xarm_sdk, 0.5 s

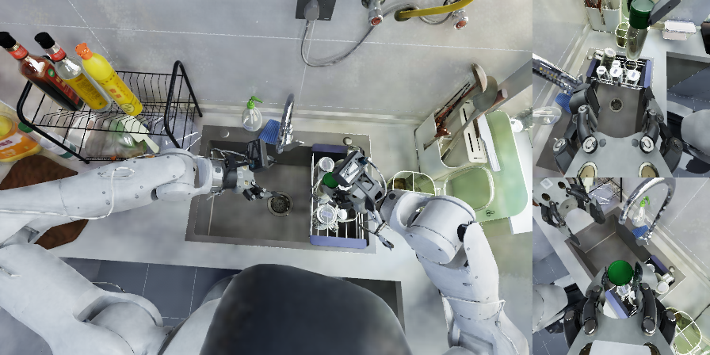R 419 -54 318, 35 74 -57, 90 -43 -1, 44. L 397 79 273, 36 -82 -45, -91 -41 1, 74. Camera 185 38 931, 31 9 -95, 28 -96 0
right.set_servo_cartesian([419.2, -54.5, 318.1, -179.4, -55.3, 64.2])
right.set_gripper_position(310)
left.set_servo_cartesian([397.2, 78.5, 272.8, 178.1, -63.6, -64.3])
left.set_gripper_position(521)

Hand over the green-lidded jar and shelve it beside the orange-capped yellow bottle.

right.set_servo_cartesian([418.2, -37.2, 322.0, -179.7, -54.9, 66.2])
right.set_gripper_position(0)
left.set_servo_cartesian([399.1, 62.9, 266.7, 178.9, -63.2, -67.6])
left.set_gripper_position(528)
